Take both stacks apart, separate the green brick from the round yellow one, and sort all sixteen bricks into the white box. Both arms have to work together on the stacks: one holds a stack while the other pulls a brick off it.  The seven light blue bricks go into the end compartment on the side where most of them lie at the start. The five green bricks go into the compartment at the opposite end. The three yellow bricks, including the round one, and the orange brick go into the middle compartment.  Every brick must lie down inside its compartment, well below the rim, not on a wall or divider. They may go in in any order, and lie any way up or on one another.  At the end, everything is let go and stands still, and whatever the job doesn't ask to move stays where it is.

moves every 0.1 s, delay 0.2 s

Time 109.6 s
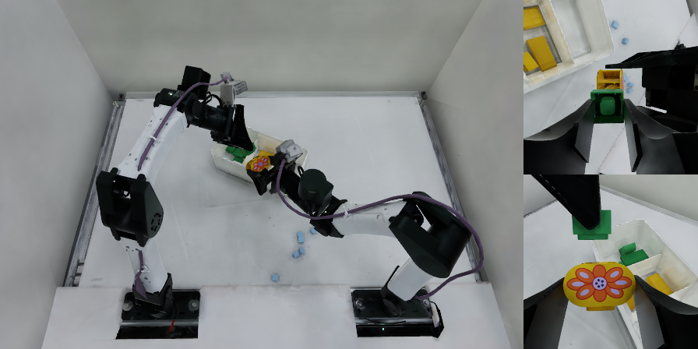C559 R500696376430499572572505570064 L495686384578561513557439445031

L500498501
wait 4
R506500493 L494492503
R513500486 L488485505
R518506493491504497490 L474479496
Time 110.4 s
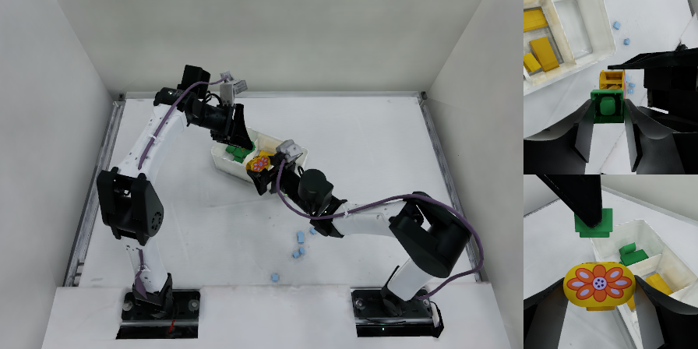C559 R500696376430499572572505570064 L494685385578561514557439445031

R522512503482509492490 L463480482
R515518523472514488490 L465489468497502500490
R510527537465518484490 L473488460498503499490
R509534545461522481490 L489487464499504497490
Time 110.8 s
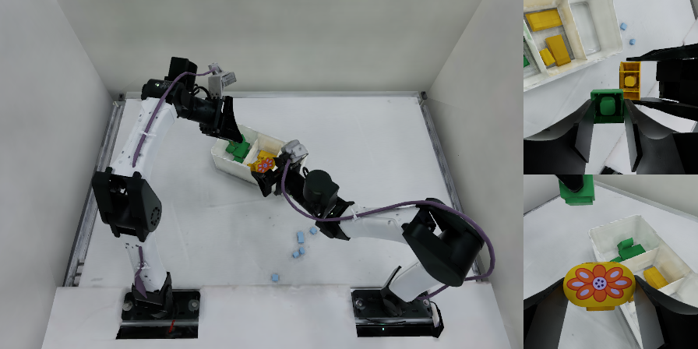C559 R504694375432504573573507567064 L486681387576563517560441446031

R511550544457524478490 L499491471499505496490
R515564539455525474490 L504496482498504496490
R519566535455526473490 L505502486497503497490
R522560531458527473490 L505502487496503497490
